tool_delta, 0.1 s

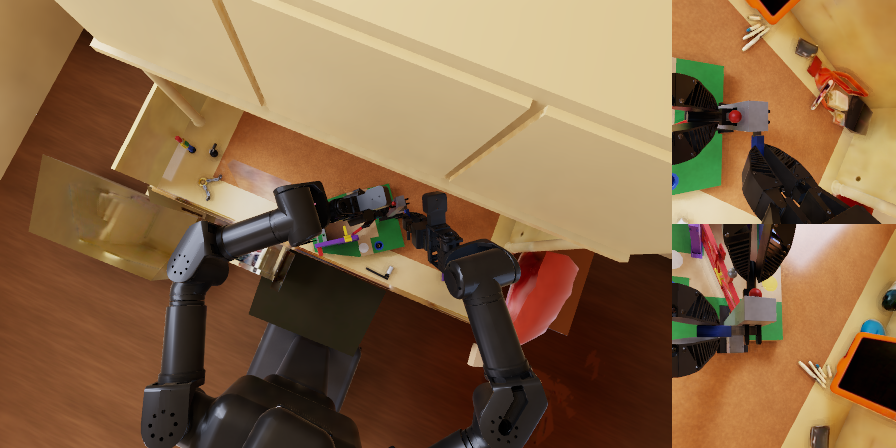R 216 943 126, -19 87 45, 97 10 22, 11. L 138 938 159, 65 74 17, 23 2 -97, 10. Camera 1126, 0 99 12, 100 0 0

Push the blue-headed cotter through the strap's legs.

R502500501500500500489 L500500500500500500490
